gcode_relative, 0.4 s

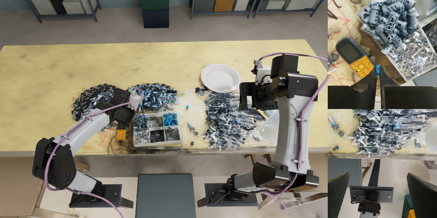R 276 -353 315, 46 2 -89, 1 -100 -1, 87. L 320 171 116, 40 -22 -89, -52 -85 -2, 4. Camera -86 -16 895, 53 1 -85, -1 -100 -2

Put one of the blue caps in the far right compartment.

T2 G91 G1 X28.9 Y-107.6 Z-12.8 A-2.1 B-2.6 C-15.1 S0.0
